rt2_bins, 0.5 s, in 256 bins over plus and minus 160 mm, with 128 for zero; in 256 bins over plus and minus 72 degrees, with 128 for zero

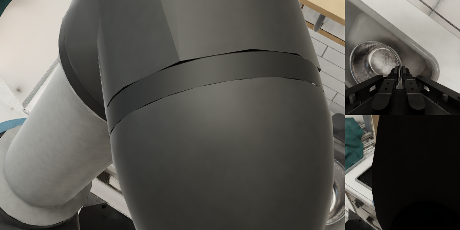R 329 -178 64, 14 -20 -97, -56 80 -24, 6. Camera 74 -132 962, 28 18 -94, 53 -85 0

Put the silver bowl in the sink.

0 128 128 127 128 128 128 176
